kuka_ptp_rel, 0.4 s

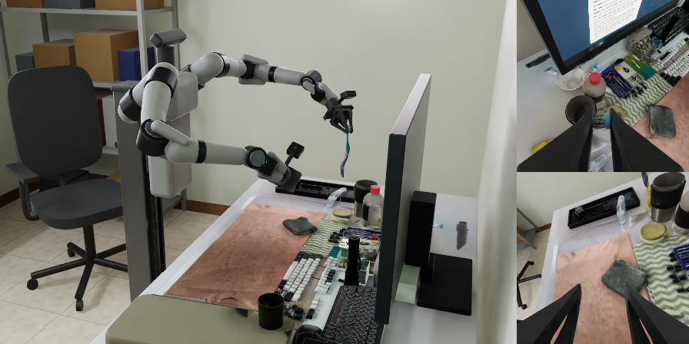R joints -40 54 -51 -108 47 22 -48, 425 -20 213, -3 86 -51, 95 -13 -28, 44. L joints -34 74 -24 -106 61 30 -33, 547 286 312, 60 -54 -59, -64 -76 5, 17. Camera 936 -1643 863, -33 88 -34, 93 35 0

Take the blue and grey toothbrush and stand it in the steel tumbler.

R: GRIP(45.3)
L: PTP_REL {A1 -4.97, A2 -10.15, A3 0.09, A4 7.20, A5 -1.14, A6 10.80, A7 10.48}
L: GRIP(0.0)
